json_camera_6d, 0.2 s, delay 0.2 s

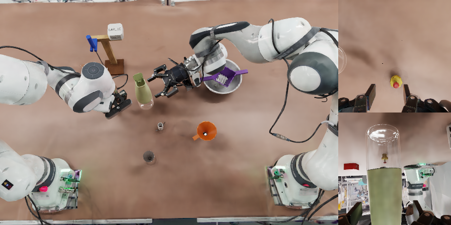R -77 -106 998, -88 46 8, 41 85 -34, 81. L -250 -26 1058, 0 32 95, -81 56 -19, 46. Camera 1055, -1 -33 -94
{"right": {"position": [-0.077, -0.106, 0.998], "rotation": [0.226, 0.262, 0.938, 0.412, 0.847, -0.336], "gripper": 0.081}, "left": {"position": [-0.250, -0.026, 1.058], "rotation": [0.590, 0.764, -0.261, -0.807, 0.559, -0.190], "gripper": 0.046}}

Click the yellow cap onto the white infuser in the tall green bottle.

{"right": {"position": [-0.080, -0.109, 0.999], "rotation": [0.213, 0.235, 0.948, 0.411, 0.859, -0.305], "gripper": 0.081}, "left": {"position": [-0.253, -0.023, 1.063], "rotation": [0.594, 0.758, -0.269, -0.804, 0.563, -0.191], "gripper": 0.046}}
